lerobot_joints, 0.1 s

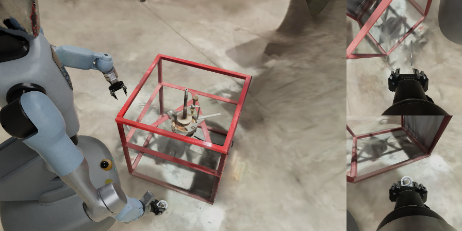R joints -37 60 -69 47 75 16 10, 346 -232 51, 53 22 -82, 36 -93 -1, 50. L joints 70 -41 -17 -88 37 12 54, 329 436 251, 19 2 -98, -98 -9 -19, 57. Camera 187 -805 1469, 24 61 -76, 93 -37 0
{"right_j1.pos": -36.6, "right_j2.pos": 59.5, "right_j3.pos": -69.1, "right_j4.pos": 46.5, "right_j5.pos": 74.5, "right_j6.pos": 16.2, "right_j7.pos": 10.1, "right_grip.pos": 49, "left_j1.pos": 69.5, "left_j2.pos": -41.0, "left_j3.pos": -17.5, "left_j4.pos": -87.6, "left_j5.pos": 37.3, "left_j6.pos": 11.9, "left_j7.pos": 53.8, "left_grip.pos": 55}

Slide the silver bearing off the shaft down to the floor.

{"right_j1.pos": -38.1, "right_j2.pos": 64.5, "right_j3.pos": -68.4, "right_j4.pos": 36.7, "right_j5.pos": 75.5, "right_j6.pos": 17.7, "right_j7.pos": 6.1, "right_grip.pos": 16, "left_j1.pos": 69.5, "left_j2.pos": -41.0, "left_j3.pos": -17.5, "left_j4.pos": -87.6, "left_j5.pos": 37.3, "left_j6.pos": 11.9, "left_j7.pos": 53.8, "left_grip.pos": 56}
